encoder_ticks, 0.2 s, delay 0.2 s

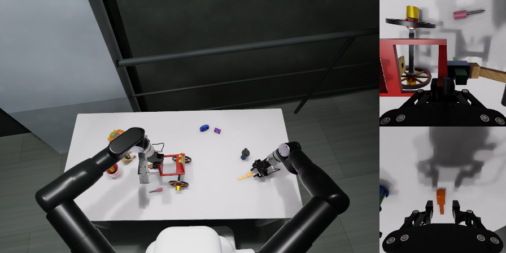R joints 94 53 -135 -64 -141 30 -60, 401 -358 47, -12 40 -91, -96 -28 0, 28. L joints -111 38 121 -88 2 -47 -56, 441 127 174, -3 -20 -98, 4 98 -20, 12. Camera 50 -2 1277, 46 -3 -89, -6 -100 0
3118,2648,516,1315,442,2395,1364,28,786,2480,3421,1042,2075,1519,1410,12

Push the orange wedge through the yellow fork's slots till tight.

3118,2648,517,1315,442,2395,1364,28,822,2473,3413,1052,2166,1477,1451,0
